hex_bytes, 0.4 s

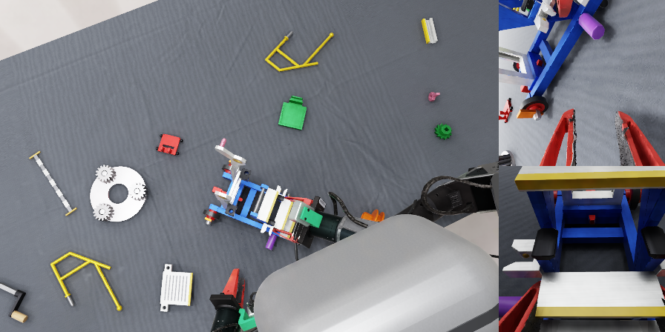R 80 874 92, -81 49 31, 37 1 93, 72. L -25 871 -52, 22 58 79, 34 71 -61, 26. Camera 923, 0 97 23, 100 0 0

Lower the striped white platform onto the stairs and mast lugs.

800800800800800800A737317FF7527827ECA6CA6E
